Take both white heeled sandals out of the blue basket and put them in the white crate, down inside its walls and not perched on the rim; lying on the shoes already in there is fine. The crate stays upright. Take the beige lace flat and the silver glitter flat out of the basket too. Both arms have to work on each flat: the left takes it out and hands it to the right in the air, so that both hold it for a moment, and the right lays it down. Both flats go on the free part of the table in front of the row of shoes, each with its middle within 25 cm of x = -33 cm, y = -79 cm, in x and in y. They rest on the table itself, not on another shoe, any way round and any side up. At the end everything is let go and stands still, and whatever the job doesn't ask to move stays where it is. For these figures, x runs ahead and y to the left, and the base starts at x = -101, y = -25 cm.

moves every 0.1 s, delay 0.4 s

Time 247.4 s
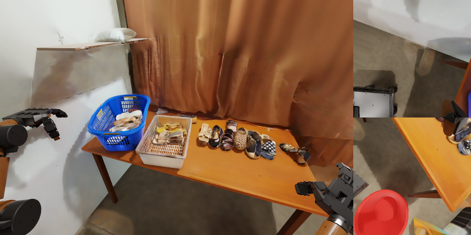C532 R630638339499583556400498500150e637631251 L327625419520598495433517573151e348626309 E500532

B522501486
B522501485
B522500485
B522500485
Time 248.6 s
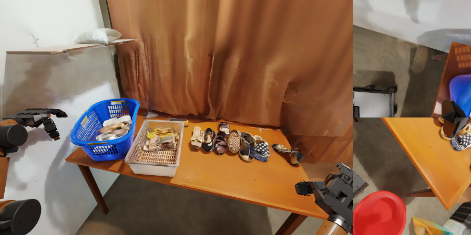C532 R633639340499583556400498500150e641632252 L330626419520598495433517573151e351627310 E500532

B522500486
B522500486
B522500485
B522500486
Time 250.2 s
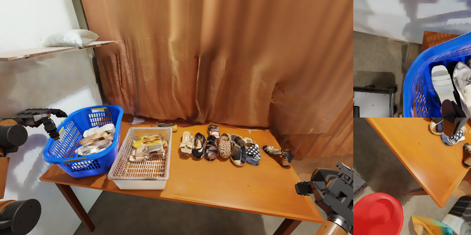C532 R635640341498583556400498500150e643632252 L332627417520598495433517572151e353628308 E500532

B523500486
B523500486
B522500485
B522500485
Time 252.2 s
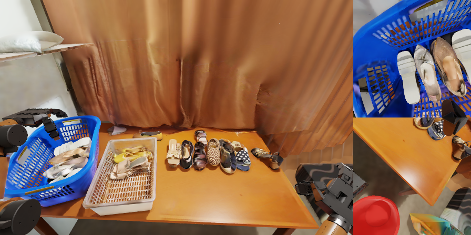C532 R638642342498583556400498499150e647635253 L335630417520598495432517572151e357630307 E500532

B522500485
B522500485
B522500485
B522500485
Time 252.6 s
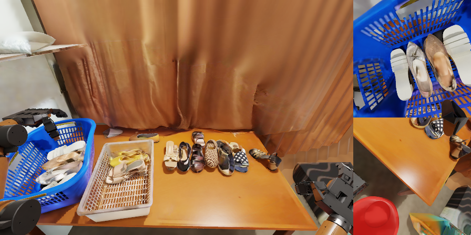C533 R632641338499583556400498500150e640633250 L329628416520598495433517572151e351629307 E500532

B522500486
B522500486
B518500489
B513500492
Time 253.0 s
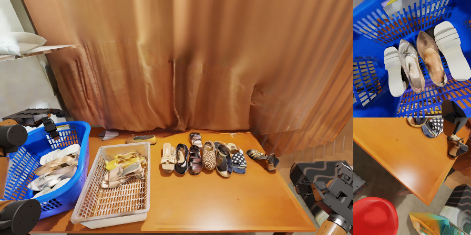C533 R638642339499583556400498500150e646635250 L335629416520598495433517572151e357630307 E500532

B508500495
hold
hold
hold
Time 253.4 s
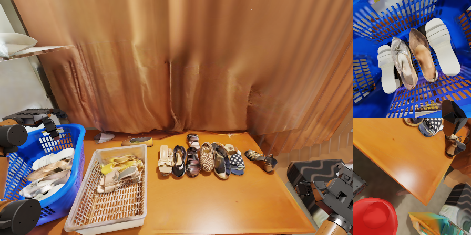C532 R638642340498583556400498500150e647634251 L335629417520598495433517572151e357630307 E500532

hold
hold
E520591
E520591
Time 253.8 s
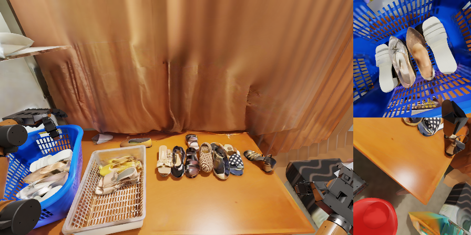C532 R638642339498583556400498499150e646634251 L335629416520598495433517572151e357630306 E500534

E509548
E501509
hold
hold
L489501497501500500489
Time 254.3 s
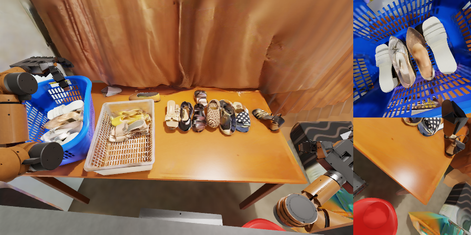C548 R639636331502583556400498506150e642629242 L342623427519598494438517576151e356624316 E504549

L477502494501501501489
L461503490502501501480
L450504488503501500480
L453511488502501500485
L460517489502501500487
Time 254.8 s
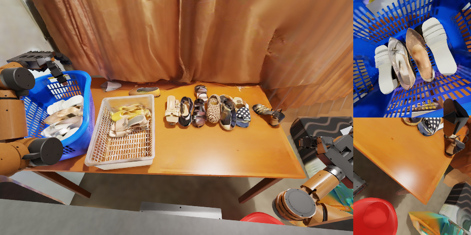C550 R640636331502583556400498506150e642629242 L339624427519598494438517577140e354624315 E504550

L472526492501501500494
L481533495500500500495
L492540498
L498546499
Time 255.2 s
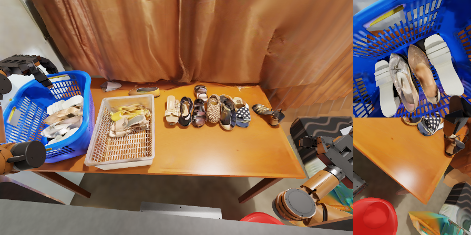C550 R639636331502583556400498506150e642629242 L319628422518598498440513579106e341623307 E504550

L500537499
L500527499
L500513499
L501503499
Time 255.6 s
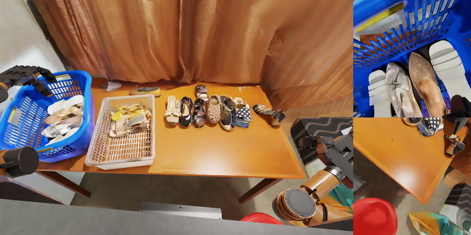C550 R639636331502583556400498506150e642629242 L314645421517598499440512579102e338624301 E504550

hold
hold
hold
hold
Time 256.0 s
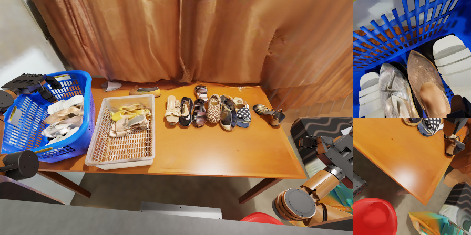C550 R639636331502583556400498506150e642629242 L314652421518598498440512579102e339625298 E504550

L500506500
L501512501
L503521501
L504528501500501499500
L503525500
L501519499
L501515500
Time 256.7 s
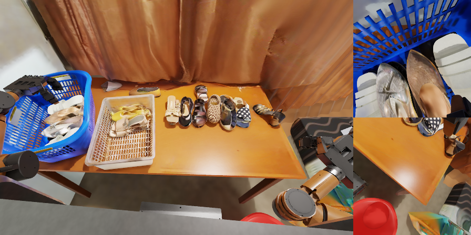C550 R639636331502583556400498506150e642629242 L314657421518598498440512579102e339625298 E504550

L501513500
L500508500
L500505500
L499503503500500500495
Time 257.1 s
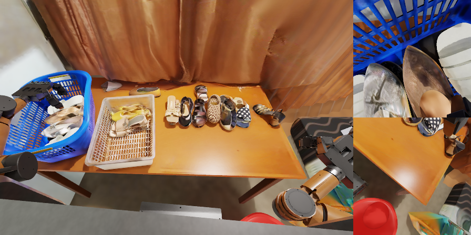C550 R639636331502583556400498506150e642629242 L315666421518598498441513580102e338625297 E504550

L498503506500500500495
L498502506500500500470
L499501505500500499470
L499500504500500500470
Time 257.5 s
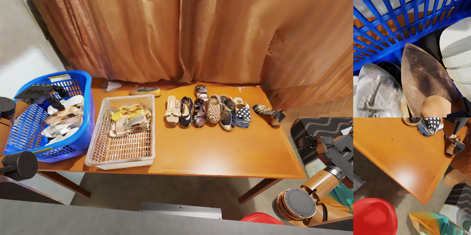C550 R639636331502583556400498506150e642629242 L315670422518598498441513580097e338625298 E504550

L499499504500500500474
L499497503500500500490
L499495502500500500505
L499489503
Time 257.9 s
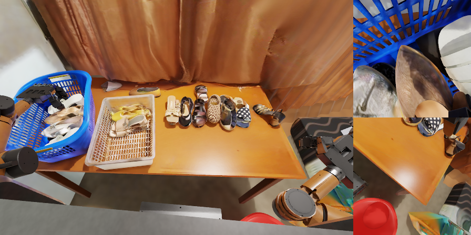C550 R639636331502583556400498506150e642629242 L315670424519598498441513580059e338624300 E504550

L499485504
L499469503
L499454503
L497446502
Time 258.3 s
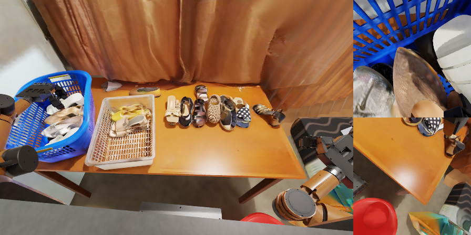C550 R639636331502583556400498506150e642629242 L314669425519598498441513580041e337624301 E504550

L498439501
L499437501
L499437501
L499450501
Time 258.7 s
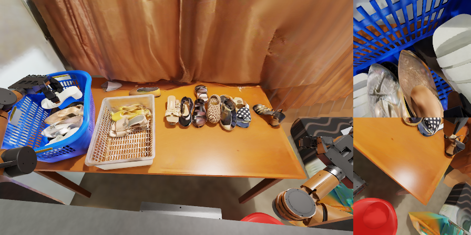C550 R639636331502583556400498506150e642629242 L314654426520598498441514580041e336622303 E504550

L498464501
L499482500
L500494500
hold
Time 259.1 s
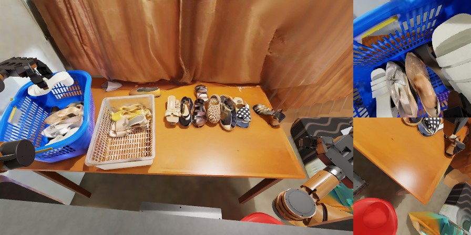C550 R639636331502583556400498506150e642629242 L314626426519598498441513580040e333619308 E504550

hold
hold
L513500497499501500500
L526500494497502501500
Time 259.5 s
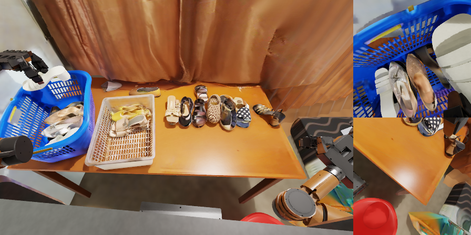C550 R639636331502583556400498506150e642629242 L314622426519598498441513580040e332617310 E504550

L544500489495504501500
L558499486493505501500
L561499485493504501500
L561499485494504501500
L562499485493505502500
L562499485493505502500
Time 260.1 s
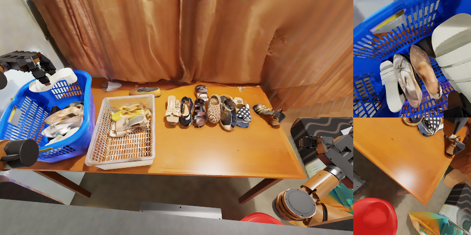C550 R639636331502583556400498506150e642629242 L328622422518598491444518581040e337619310 E504550

L561498486494505501500
L561499485493505501500
L561499485493505501500
L561498484494505501500
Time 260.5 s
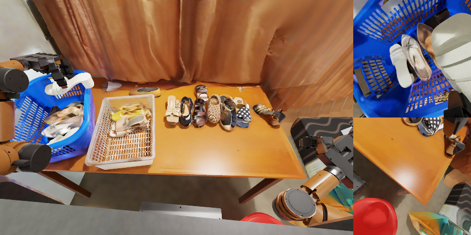C550 R640636331502583556400498506150e642629242 L355622415515597479449526582040e347622314 E504550

L561498481494505501500
L560498479494504501500
L558498476494504501500
L557499473494504501500
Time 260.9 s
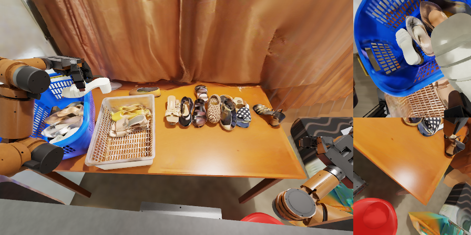C550 R640636331502583556400498506150e642629242 L384622407511594467455535582040e361621320 E504550

L550503471495504501500
L544508470496504500500
L533518469497502500500
L524526469498502501500
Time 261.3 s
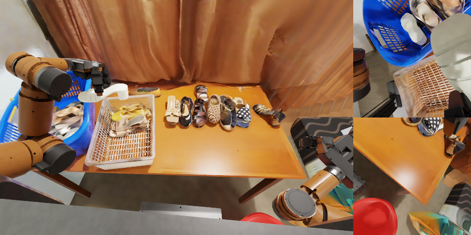C550 R640636331502583556400498506150e642629242 L406622397508590458458541581040e373620323 E504550

L513536469e486519464
L505542469e474520456
L499546468
L500547467
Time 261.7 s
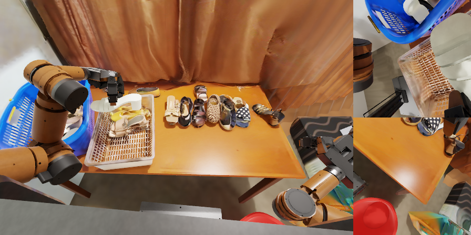C550 R640636331502583556400498506150e642629242 L424629383506588453462545580040e380624315 E504550

L500547467
L500547467e468503454
L499547467e466498459
L497547468
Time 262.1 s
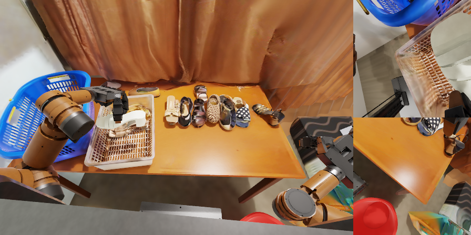C550 R640636331502583556400498506150e642629242 L425645372506588453462545581040e373630298 E504550

L499545470
L499542472
L498532483e482494489
L498524493e483496504
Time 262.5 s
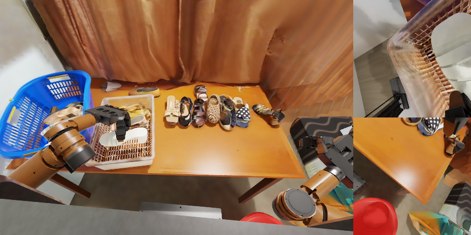C550 R640636331502583556400498506150e642629242 L426665359506588453462545581041e362632278 E504550

L498516498
L499511498
L500505499
Le496499504
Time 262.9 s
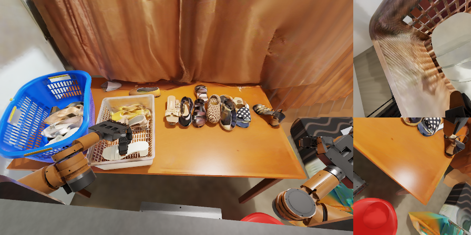C550 R639636331502583556400498506150e642629242 L425681350506588452462546580041e355630267 E504550

Le496499505
hold
hold
hold
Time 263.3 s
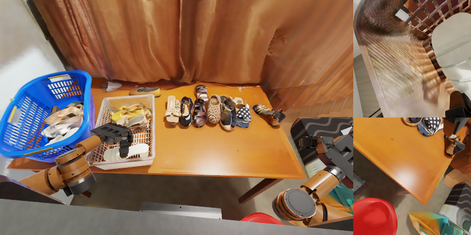C550 R640636331502583556400498506150e642629242 L426684349505588452462546580041e354629267 E504550

L500500499499500500523
L500500499499500500523
L500499499500500500533
L500499498500500500525
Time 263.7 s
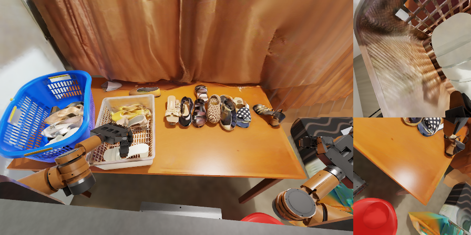C550 R640636331502583556400498506150e642629242 L425684349505588452462546580041e353629268 E504550

L500500498500500500509e494498504
Le494498505
hold
hold
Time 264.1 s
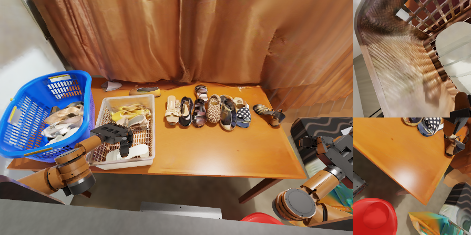C550 R640636331502583556400498506150e642629242 L425684349505588452462546580083e353629268 E504550

hold
L500492501
L500484502
L500472508
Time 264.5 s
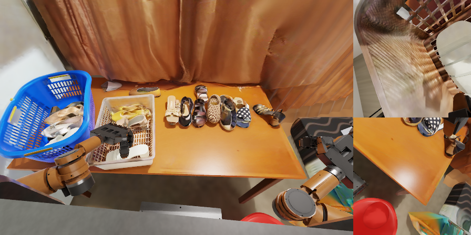C550 R640636331502583556400498506150e642629242 L426684348505588452462546580088e352629270 E504550

L500462513
L501454525499500499500
L501450535497500500500
L501448540496500500500
L501447540496500500500
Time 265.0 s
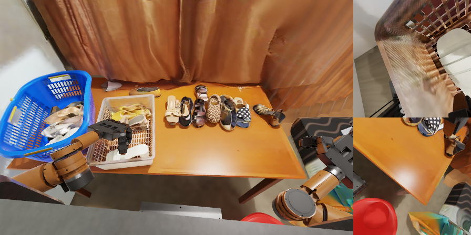C550 R640636331502583556400498506150e642629242 L425676351504588452462546580087e353630275 E504550

L501446541495500501500
L501446540495499501500
L496450539495499501500e528470558
L490456538495499501500e522468549
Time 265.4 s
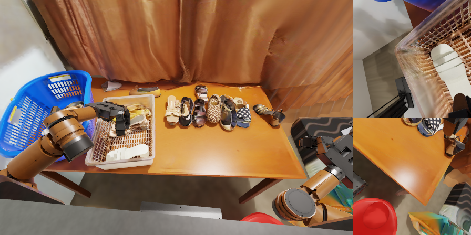C550 R640636331502583556400498506150e642629242 L425656364503584446461550577088e362629297 E504550

L482464535496498500500
L473472533498498500500
L461482531499497500500
L453489528500496500500
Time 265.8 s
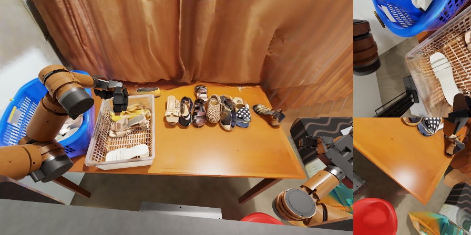C550 R640636330502583556400498506150e642629242 L422633383501579438459557571087e373618325 E504550

L447496525502496500500
L444499524503496500500
L442501519504495499505
L441500515505495499505
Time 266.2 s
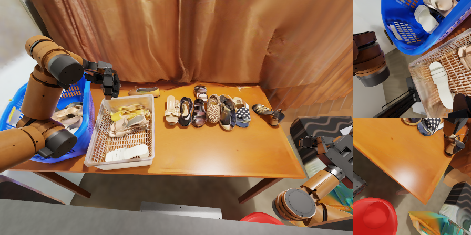C550 R640636331502583556400498506150e642629242 L409626394503577437457558569087e370610335 E504550

L440501510507495499500
L440501507508495499500
L438501501509495499500
L438501497511495499500
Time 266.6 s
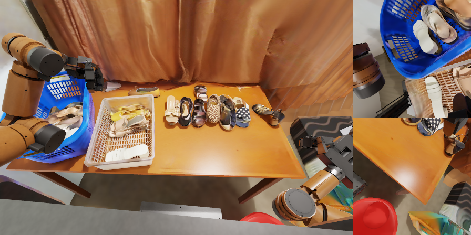C550 R640636331502583556400498506150e642629242 L386625404507581442453555570092e357609333 E504550

L438502494512494499505e479516462
L438502492512494498505e484516461
L445507491512495498500
L450512492512495499500
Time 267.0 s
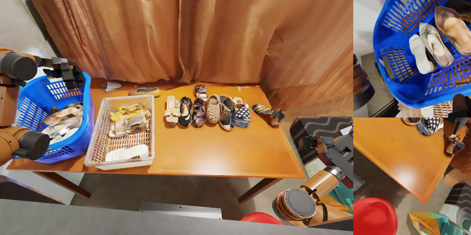C550 R640636331502583556400498506150e642629242 L356625407513589456449544574093e342614320 E504550

L464524493510496499500
L476533495509498499500
L488544496507499499500
L497551497505499499500
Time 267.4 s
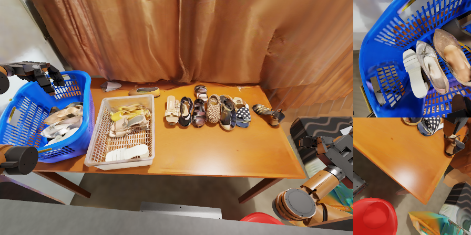C550 R639636331502583556400498506150e642629242 L332628405517595476444530577098e337622304 E504550

L501543498504500499500
L501531498503500499500
L501515499
L501504499
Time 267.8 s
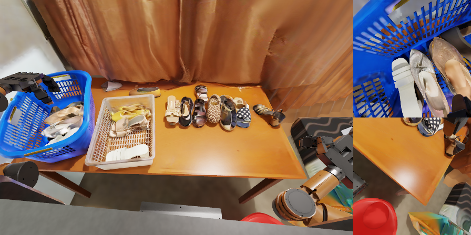C550 R640636331502583556400498506150e642629242 L325645404518598488442520579098e342628290 E504550

hold
hold
L500505500
L500512500
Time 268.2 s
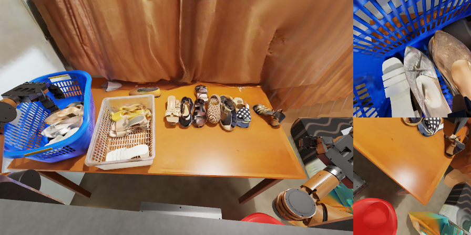C550 R640636331502583556400498506150e642629242 L325653403519598491442519580098e345631284 E504550

L500521500
L500528499
L500524499
L500519499
L500515500
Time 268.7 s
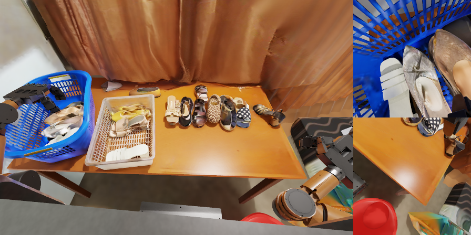C550 R640636331502583556400498506150e642629242 L325657403518598491442518580098e345631284 E504550

L501513500
L501508500
L500505499
L499502504
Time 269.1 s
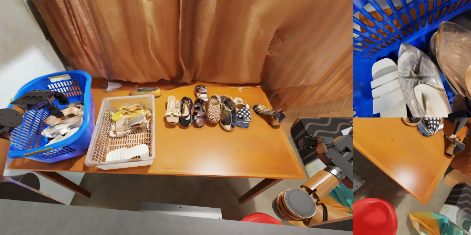C550 R640636331502583556400498506150e642629242 L325668403519598491442518580098e345631281 E504550

L497500509
L497498511
L497498510
L494501502501500500500
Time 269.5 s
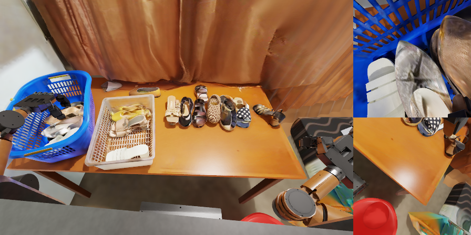C550 R639636331502583556400498506150e642629242 L325670403519598491442519579098e345631281 E504550

L491504495502500500500
L490506491502500500500
L490505490502500500500
L494503494500500500468
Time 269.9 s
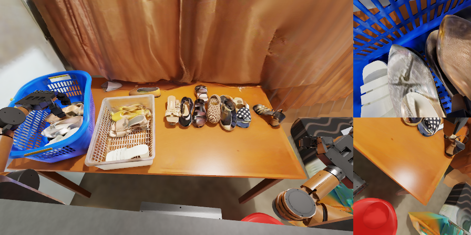C550 R640636330502583556400498506150e642629242 L323671407519598491442518580098e343630284 E504550

L498502500498500500468
L499501504497500500474
L499501505496500500477
L498498504498500500489
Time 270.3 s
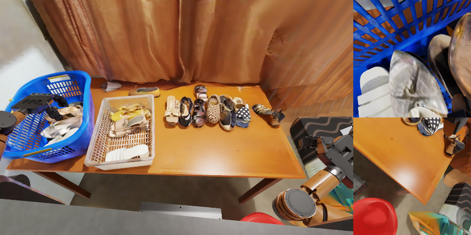C550 R639636331502583556400498506150e642629242 L320673404519598494442516580085e339628280 E504550

L498494503499500500505
L499490503
L499486504
L499475503
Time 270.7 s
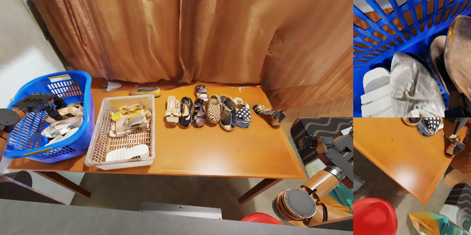C550 R640636331502583556400498506150e642629242 L319673405519598490442520579041e339628283 E504550

L499464504
L499455503
L499449501
L499447501
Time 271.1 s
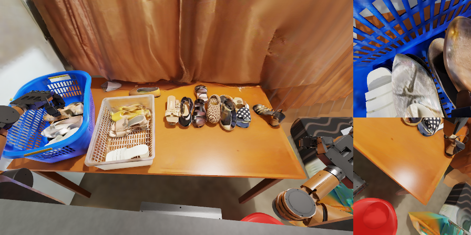C550 R640636331502583556400498506150e642629242 L319668406519597488442521579041e339628285 E504550

L499447501
L499447501
L499446501
L499457501
